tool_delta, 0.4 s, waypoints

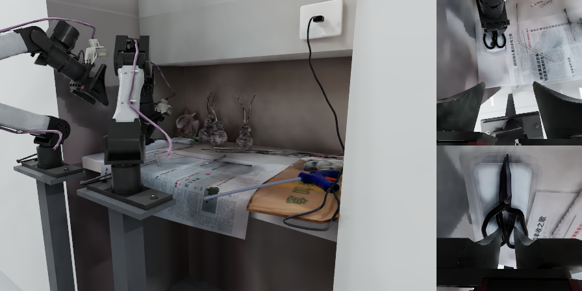R -282 215 1160, 4 95 30, 84 13 -53, 21. L -377 56 985, 58 56 59, 71 0 -70, 87. Camera 258, 0 20 98, 100 0 0

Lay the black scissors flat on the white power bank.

R512495493501504501479 L500500500
